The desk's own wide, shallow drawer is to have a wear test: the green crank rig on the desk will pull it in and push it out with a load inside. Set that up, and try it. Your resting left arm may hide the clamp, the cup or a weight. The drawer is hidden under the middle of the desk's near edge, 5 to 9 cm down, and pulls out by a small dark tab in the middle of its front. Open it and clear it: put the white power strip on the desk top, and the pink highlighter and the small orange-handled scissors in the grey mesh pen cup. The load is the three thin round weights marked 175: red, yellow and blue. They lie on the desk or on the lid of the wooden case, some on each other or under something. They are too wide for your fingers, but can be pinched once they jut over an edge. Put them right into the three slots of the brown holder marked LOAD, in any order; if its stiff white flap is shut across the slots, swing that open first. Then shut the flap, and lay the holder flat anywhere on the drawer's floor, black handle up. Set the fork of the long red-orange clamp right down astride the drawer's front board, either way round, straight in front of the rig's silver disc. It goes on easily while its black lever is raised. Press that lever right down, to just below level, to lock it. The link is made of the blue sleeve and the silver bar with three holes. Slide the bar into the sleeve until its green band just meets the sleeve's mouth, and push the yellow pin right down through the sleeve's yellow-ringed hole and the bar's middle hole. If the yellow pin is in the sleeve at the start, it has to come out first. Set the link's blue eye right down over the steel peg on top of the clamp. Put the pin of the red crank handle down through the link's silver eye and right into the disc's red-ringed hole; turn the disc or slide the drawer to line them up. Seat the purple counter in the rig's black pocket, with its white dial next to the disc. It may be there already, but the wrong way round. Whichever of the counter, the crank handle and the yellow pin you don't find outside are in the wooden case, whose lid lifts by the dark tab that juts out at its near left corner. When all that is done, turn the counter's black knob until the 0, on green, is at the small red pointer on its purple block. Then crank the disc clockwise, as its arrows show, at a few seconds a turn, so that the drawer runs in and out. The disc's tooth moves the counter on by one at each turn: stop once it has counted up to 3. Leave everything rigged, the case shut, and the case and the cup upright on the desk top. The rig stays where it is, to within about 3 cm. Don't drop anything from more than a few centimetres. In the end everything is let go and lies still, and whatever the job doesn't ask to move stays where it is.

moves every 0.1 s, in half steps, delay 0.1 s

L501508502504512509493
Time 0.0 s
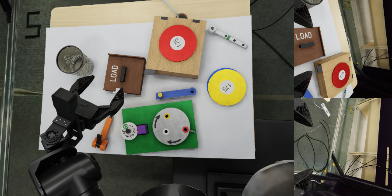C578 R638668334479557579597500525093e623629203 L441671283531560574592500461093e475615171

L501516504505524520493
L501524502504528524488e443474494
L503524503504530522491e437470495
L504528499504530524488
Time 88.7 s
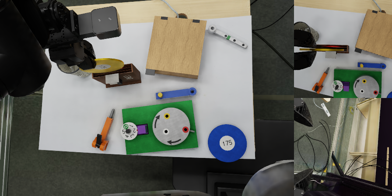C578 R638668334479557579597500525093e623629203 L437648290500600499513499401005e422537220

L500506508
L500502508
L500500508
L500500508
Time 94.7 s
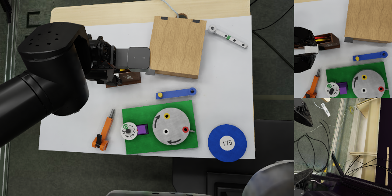C578 R638668334479557579597500525093e623629203 L451669282500600501490501401017e420550223

L556506456498526499506
L560512457498528499500
L558512458498526499500
L561516461499528498500
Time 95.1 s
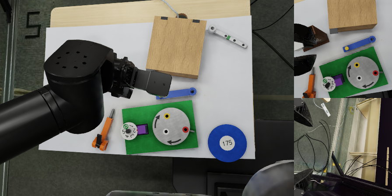C578 R638668334479557579597500525093e623629203 L462670274499600501468501405023e420552223

L564520464498532499500
L552518471497522497500
L557522476497522497500
L558526479500530500500
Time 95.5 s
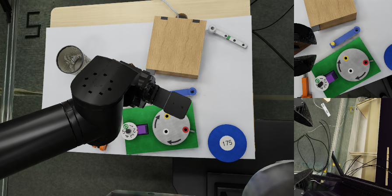C578 R638668334479557579597500525093e623629203 L471673270498600501453500412023e420560223

L557524476499522496500
L552524477497522497500
L560530479498530499500
L554528480499522498500
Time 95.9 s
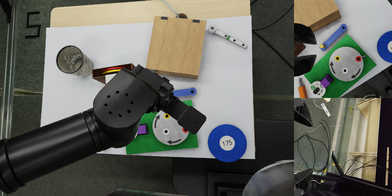C578 R638668334479557579597500525093e623629203 L484679266499600500435500424023e423575220

L554526480499522498500
L557528483500530500500e528576481
L553526482499524498500e526564482
L552526484499522498500
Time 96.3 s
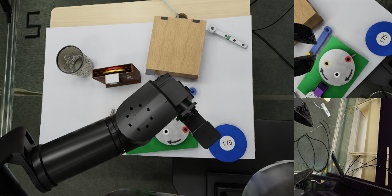C578 R638668334479557579597500525093e623629203 L493684263500600501423500436023e427587218

L557528483498528499500
L553524482499522498500
L550524485501522498505
L557530481498530499505
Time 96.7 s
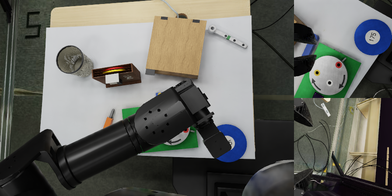C578 R638668334479557579597500525093e623629203 L502689260499600501413500450024e433598217

L550526483498524499500
L550524485500524500500
L557528481500530500500
L550524483499524498500
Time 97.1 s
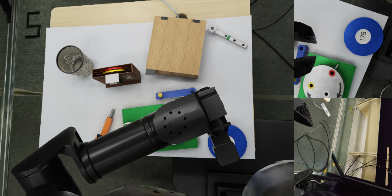C578 R638668334479557579597500525093e623629203 L514695257499600501405500469027e439606219

L548524484498522499500
L549526487500526500500
L552524484499524498500
L527514491500512500500
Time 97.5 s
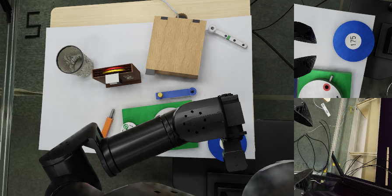C578 R638668334479557579597500525093e623629203 L523699254500600500401500485027e446612222

L523510494500510500500
L523512492500514500500
L523512492500512500500
L519510491500510500500
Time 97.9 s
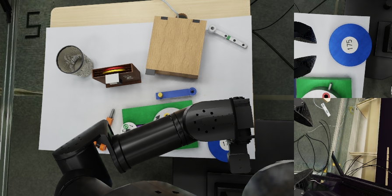C578 R638668334479557579597500525093e623629203 L527702253500600501400500493027e450615223

L516508494500508500500
L514506496498506499500
L512504495498506499500
L510504494500506500500
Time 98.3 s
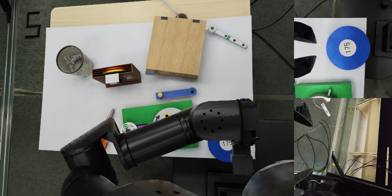C578 R638668334479557579597500525093e623629203 L530703252500600500400500498027e452617225

L510506494500506500500
L510506494500506500500
L507504498
L503502497
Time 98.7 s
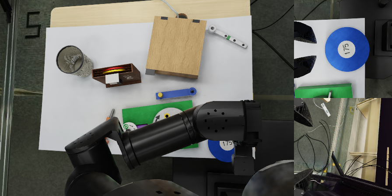C578 R638668334479557579597500525093e623629203 L532704252500600500400500501027e454617225

hold
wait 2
L502522499
L502544501
L499546498
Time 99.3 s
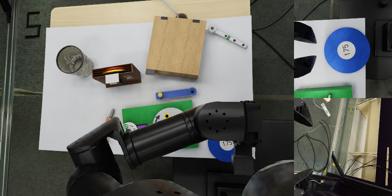C578 R638668334479557579597500525093e623629203 L532709252500600501400500501027e455618225

L498540499
L501530498
L501524498
L501512498
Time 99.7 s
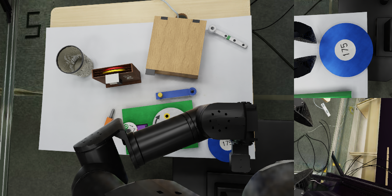C578 R638668334479557579597500525093e623629203 L532715252500600501400500501027e457619225

hold
L498502491
L499502483
L498502477
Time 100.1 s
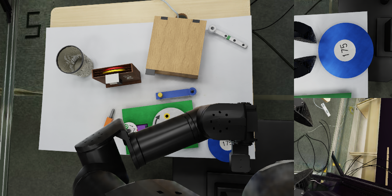C578 R638668334479557579597500525093e623629203 L532715251500600501400500501028e457619225

L497502472
L497502474
L499502475
L498502479
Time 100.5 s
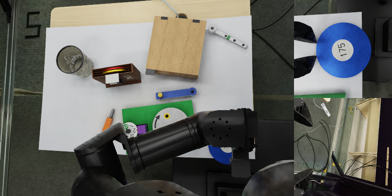C578 R638668334479557579597500525093e623629203 L532715248500600501400500501028e456619223

L498502479
L497502481
L498502479
L497502482
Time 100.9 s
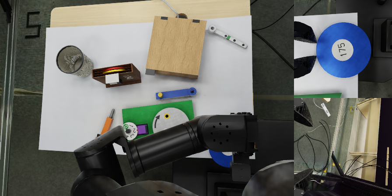C578 R638668334479557579597500525093e623629203 L533715245500600501400500501028e456619222

L496502486
L494502490
L496502491
L496502493
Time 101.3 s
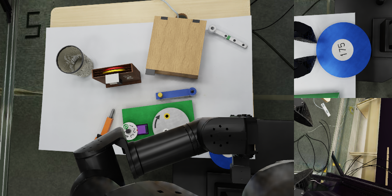C578 R638668334479557579597500525093e623629203 L532715244500600501400500501028e455619221

L496502493
L496502493
L496502493
L496502493
L497502495
L497502495
L497502495
L499502496
L499502496
L499502496
L499502496
L499502496
L499502496
L499502496
L499502496
L492464498499498498500
L486426498499498496500
L479436502508488486500
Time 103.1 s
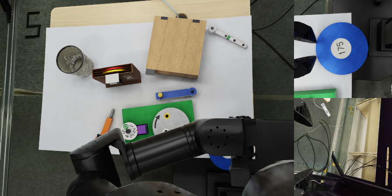C578 R638668334479557579597500525093e623629203 L530708242501600499400501501028e451616219

L474466495513478475500
L457484477511478474500
L453486476511478476500
L451488474511478476505
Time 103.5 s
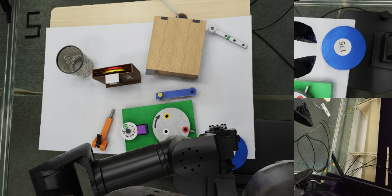C578 R638668334479557579597500525093e623629203 L524703240520597511403521486028e437603212

L454488472511478476505
L450488471509478476505
L452488472509478476500
L452492472510478478500
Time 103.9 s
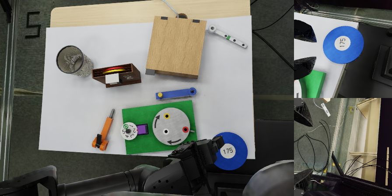C578 R638668334479557579597500525093e623629203 L515700236538589525415544471033e427588206

L455496469511478476500
L462500466509478476500
L466502465508478477500
L477504462509478476500
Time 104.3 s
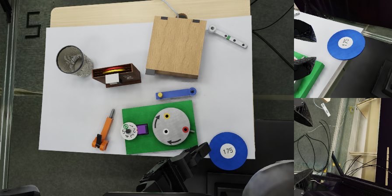C578 R638668334479557579597500525093e623629203 L508699230549578540431562463034e426583201

L485510456509478476500
L504520447508480477506
L521528441507482481506
L524524451506484485505e539538434
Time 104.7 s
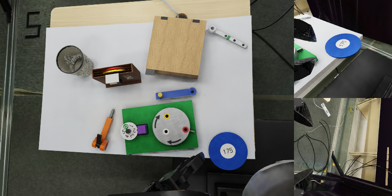C578 R638668334479557579597500525093e623629203 L509702221554568550446574460038e429587194

L523522463504488487500e536530446
L519518476505490491500
L517516484504490493500
L516512486504492493500
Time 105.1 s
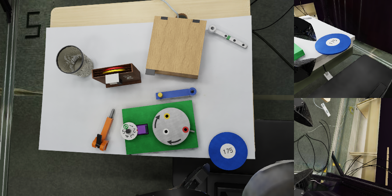C578 R638668334479557579597500525093e623629203 L513705214555562556455579458040e436593185

L513512489504494495500
L510510493
L510506494501496496500
L509504496
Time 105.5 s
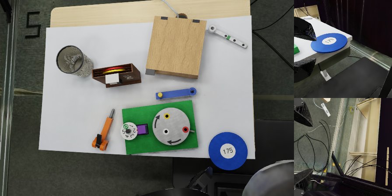C578 R638668334479557579597500525093e623629203 L515707212555559559458581458040e439596181

L507506496501498498500
L509504496503498497500
L509504496503496497500
L506504500
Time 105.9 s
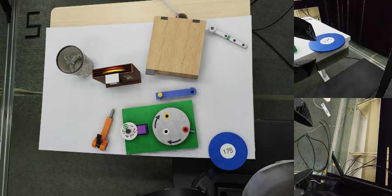C578 R638668334479557579597500525093e623629203 L517708210555558560460582458040e441597180

L503502503
L501500504
L503500505
L501500504
L501500504
L501500504
L501500504
L499500504
hold
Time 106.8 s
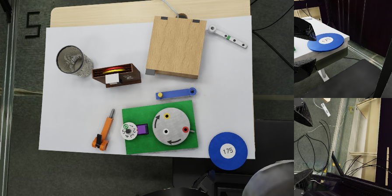C578 R638668334479557579597500525093e623629203 L517708210555557561461582458040e443598179

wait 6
L507518510
L514532518
L515528519
L514520516
L515516515
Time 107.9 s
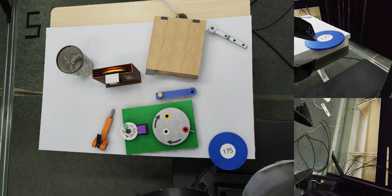C578 R638668334479557579597500525093e623629203 L519713213555557561461582458040e445601180

L515512515
L512508510
L510504507
L511502505
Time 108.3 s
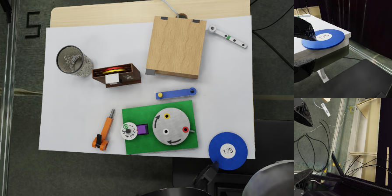C578 R638668334479557579597500525093e623629203 L521715216555557561461582458040e447603180

L513500506
L513500506
L512500508
L513498506
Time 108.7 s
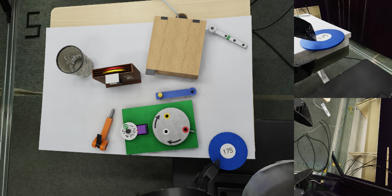C578 R638668334479557579597500525093e623629203 L522716217555558561460582458040e447604181

L510498503499500498460
L508498500499500498460
L504498499500500500470
L500502494498500501485
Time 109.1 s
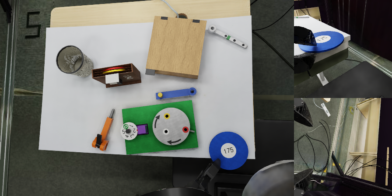C578 R638668334479557579597500525093e623629203 L524715219556556561462583459015e447604181

L498502493498500501486
L498502493498500501486
L498502493
L498502493
